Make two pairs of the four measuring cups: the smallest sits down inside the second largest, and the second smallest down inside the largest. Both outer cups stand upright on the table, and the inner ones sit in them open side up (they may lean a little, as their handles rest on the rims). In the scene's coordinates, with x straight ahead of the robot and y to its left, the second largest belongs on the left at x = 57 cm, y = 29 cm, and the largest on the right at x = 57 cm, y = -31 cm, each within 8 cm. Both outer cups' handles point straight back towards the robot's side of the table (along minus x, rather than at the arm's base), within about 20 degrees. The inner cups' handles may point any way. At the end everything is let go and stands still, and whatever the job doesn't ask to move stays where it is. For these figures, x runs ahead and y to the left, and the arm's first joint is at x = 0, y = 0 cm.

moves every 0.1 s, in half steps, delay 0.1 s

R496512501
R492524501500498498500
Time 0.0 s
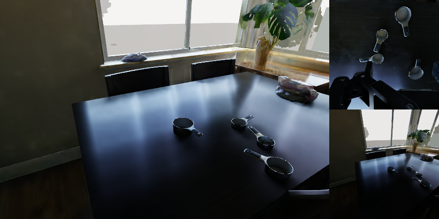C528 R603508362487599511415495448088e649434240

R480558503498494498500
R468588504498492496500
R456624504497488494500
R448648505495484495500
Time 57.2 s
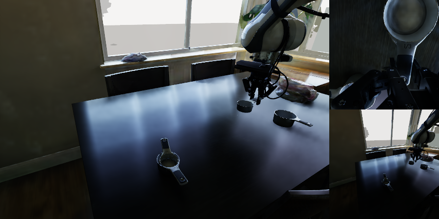C528 R597586427503600501439501580026e602464322

R646490550522436483490
R643490546522436483490
R630486538521438487490
R592482525517450492490
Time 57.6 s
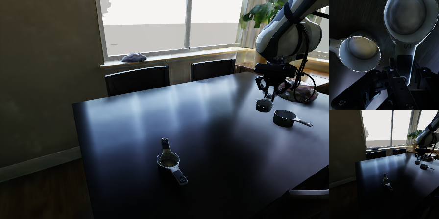C528 R618586435511599512420501560026e606464324

R558482513512462496490
R523484503508474499490
R502486498506482501490
R494488497504488501490
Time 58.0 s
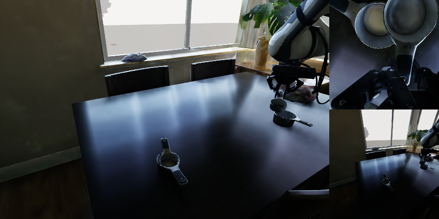C528 R629585438512597519412502547026e611463325

R494490497502490502490
R496490497502492502490
R498490496502492502490
R500490498502494504490
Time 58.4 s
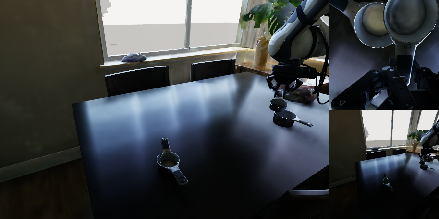C528 R628584438512597520411502545026e611462324

R502494498
R502496498
hold
hold
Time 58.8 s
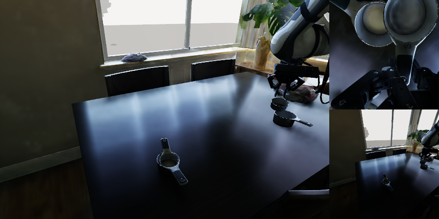C528 R628583438510597521410500543026e613461324

hold
hold
hold
hold
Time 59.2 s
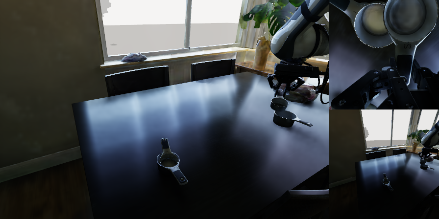C528 R628583438510597521410500543026e613460324

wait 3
R513502506
R526502511
R555504523
R579504534
R580522540
R568542540
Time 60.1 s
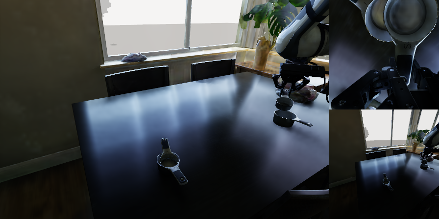C528 R636583439511597521410500543026e615461325

R536566532
R511582527
R495584523
R491578521
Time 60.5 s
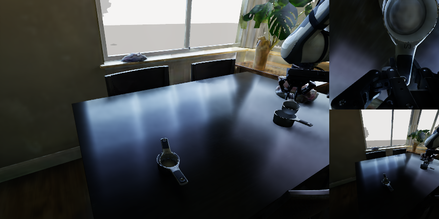C528 R643590441511597520410501544026e619465329

R493564521
R497552521
R499536520
R498526518
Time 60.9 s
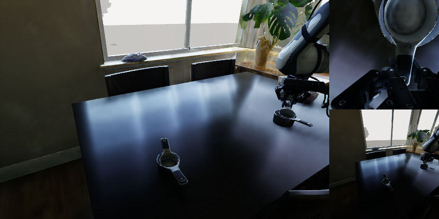C528 R643599441511597520410501543026e618471332

R498516518
R496512517
R496510517502500502539
R496510515500500502539
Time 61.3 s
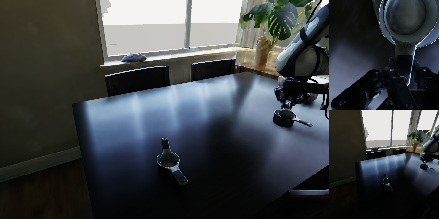C528 R643600442511597520410501543026e619472333

R496510515500500502539
R498510512500500502530
R497510510500500502521
R499508506500500502513
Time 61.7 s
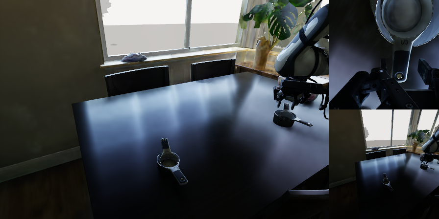C528 R642601443511597521410501543056e618473334

R500504502
hold
hold
hold
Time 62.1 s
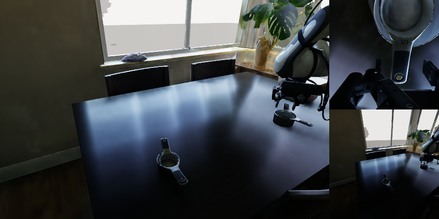C528 R642602444510597521410500543064e619474334

hold
R498498496
R498498496
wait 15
R500490500
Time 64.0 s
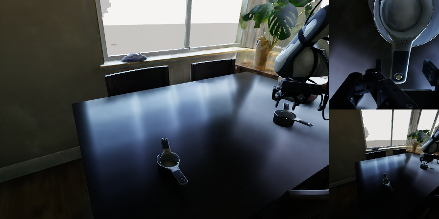C528 R642602443510597521410500543064e619474334

R500480500
R500452500
R502428500
R504398498498500498508
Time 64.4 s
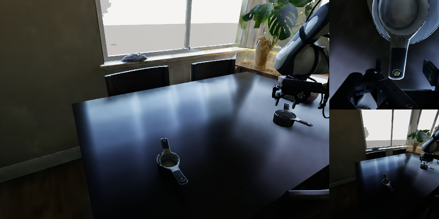C528 R642598444509597521410499544064e619472333

R507380495498498496508
R507384493497498494518
R507396489499498492512
R507428489499498492513
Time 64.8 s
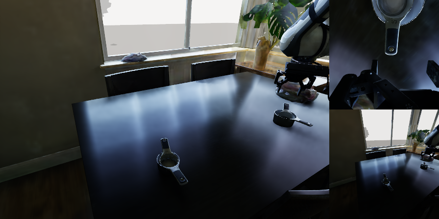C528 R641582445507597521410497544079e620464328

R507454489499500492505
R507480491499500492500
R509494495499500490500
R510500497499500490500
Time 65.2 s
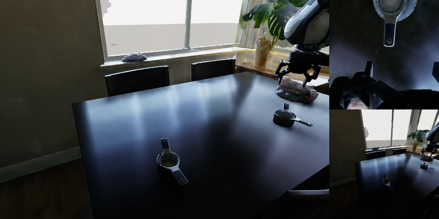C528 R641574444506597521410496543088e620459325

R510500499499500490500
R510498501499500492500
R510498503499500492500
R508498503499502492500
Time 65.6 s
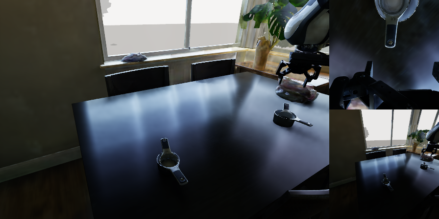C528 R641574443507598521409498542088e620459325

R504500503499502494500
R502502504
R501504504
R502506504
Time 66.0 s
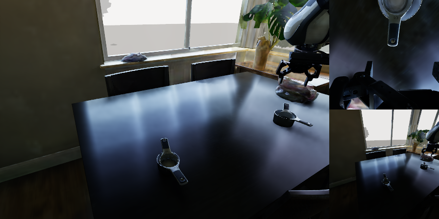C528 R642573443510597521409500542088e619459324

R502506504
R502506504
R501504504
R501500506
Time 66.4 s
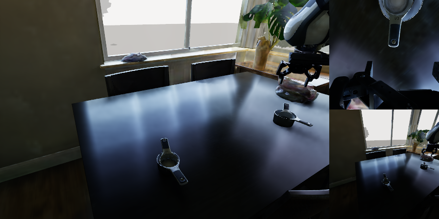C528 R642574443510597520410501543088e619459324

R499498506
R499498506
R501498506
R501500504
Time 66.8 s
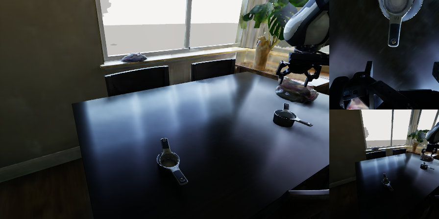C528 R642574443510597520410501543088e619459325

hold
hold
hold
hold
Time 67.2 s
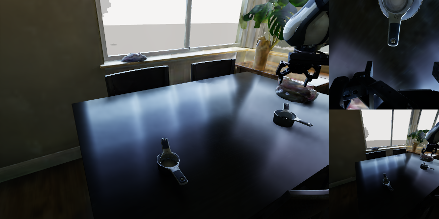C528 R642574443511597520410501543088e619460325

hold
hold
hold
hold
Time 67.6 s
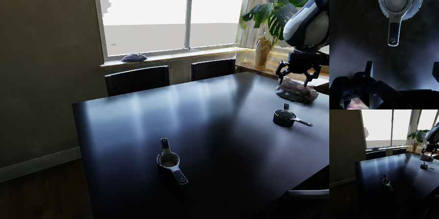C528 R642574444511597520410501543088e619460325

hold
hold
hold
hold
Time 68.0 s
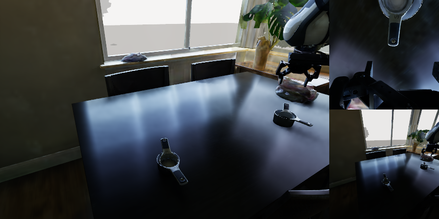C528 R642574444511597520410501543088e619460325

hold
hold
hold
hold
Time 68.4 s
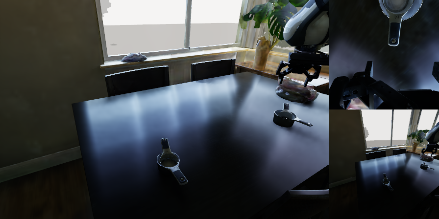C528 R642574444511597520410501543088e619460325

done
